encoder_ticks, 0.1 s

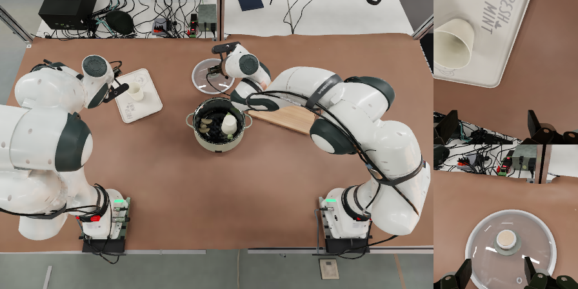R joints 58 43 -19 -95 -9 175 39, 632 22 162, 59 30 -75, 33 -94 -12, 70. L joints 81 -25 -87 -150 15 173 115, 544 545 188, 44 37 -82, -65 76 0, 89. Camera -89 25 1037, 35 1 -94, 0 -100 -1
2705,2534,1826,966,1948,4043,2495,70,2973,1765,1063,343,2216,4012,3358,89

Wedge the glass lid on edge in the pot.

2599,2622,1905,1074,1897,4083,2363,70,2973,1765,1063,343,2216,4012,3358,89
